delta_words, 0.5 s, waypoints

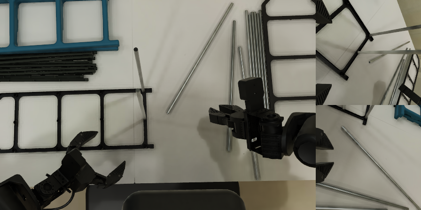R 168 1061 160, -37 87 33, 91 27 32, 26. L -126 1089 66, 55 64 53, 69 1 -72, 108. Camera 1156, 0 99 17, 100 0 0

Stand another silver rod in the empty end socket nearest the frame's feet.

R right 47 down 14 away 18 tipnear 22 cw 19 tipright 18 open 1 L right 0 close 1
